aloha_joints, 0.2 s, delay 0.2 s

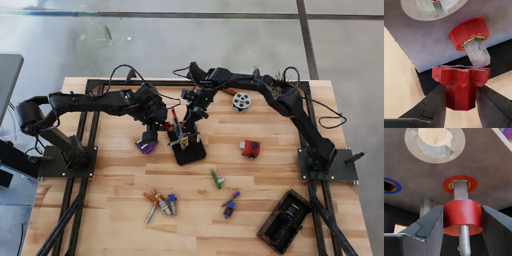R joints -32 139 108 -43 -62 -20, 141 45 87, -67 58 -45, 67 23 -70, 26. L joints 31 88 46 -17 20 28, 130 129 76, -5 -58 -81, -100 4 2, 20. Camera -300 14 1030, 41 1 -91, 1 -100 0
[0.545, 1.538, 0.797, -0.292, 0.347, 0.481, 0.25, -0.564, 2.419, 1.881, -0.745, -1.078, -0.354, 0.32]

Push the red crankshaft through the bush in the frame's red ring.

[0.544, 1.536, 0.803, -0.284, 0.351, 0.486, 0.00, -0.544, 2.436, 1.914, -0.726, -1.069, -0.331, 0.00]
